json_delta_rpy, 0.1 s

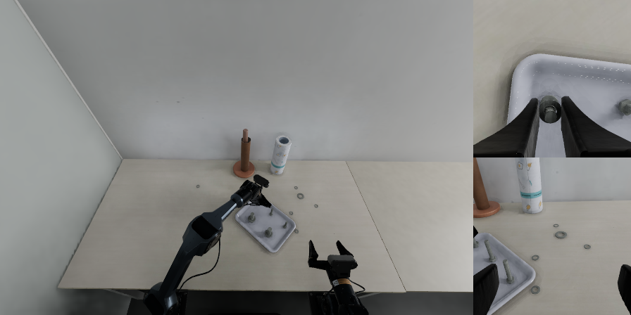R 180 -292 175, 97 0 -24, -1 -100 -3, 100. L 436 -65 60, 31 -24 -92, -59 -81 0, 19. Camera -61 43 952, 66 0 -75, 0 -100 0

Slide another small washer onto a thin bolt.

{"left": {"grip": 0.15}}
